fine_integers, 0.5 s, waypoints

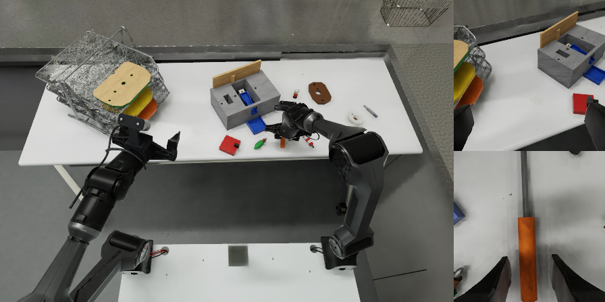R 394 -187 31, 26 -5 -97, -16 -99 1, 33. L 252 207 291, 84 -27 -46, -32 -95 -3, 100. Camera -141 47 895, 49 -2 -87, -3 -100 1
39425,-18711,3130,30747,-2390,4060,3334,25166,20710,29128,25339,-4354,15437,9971

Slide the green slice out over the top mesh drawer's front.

39055,-18414,7101,30819,-2275,4165,3396,25162,20711,29114,25340,-4373,15438,9980
